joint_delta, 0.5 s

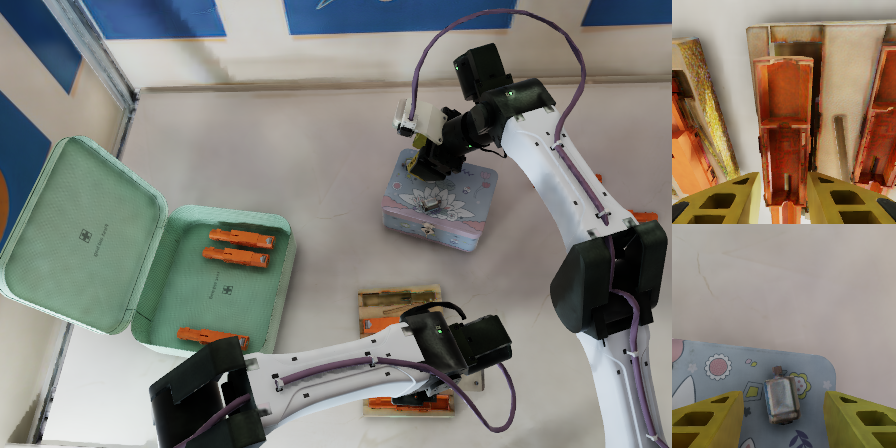R joints 20 143 140 -60 -30 -52, 518 -31 114, 18 61 -77, 98 -20 7, 39. L joints -67 113 83 -60 -12 24, 179 -15 47, 19 10 -98, -98 0 -19, 22. Camera 11 7 856, 45 11 -89, 5 -99 -10

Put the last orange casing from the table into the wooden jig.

R501494454541502499501 L496505492513502492489
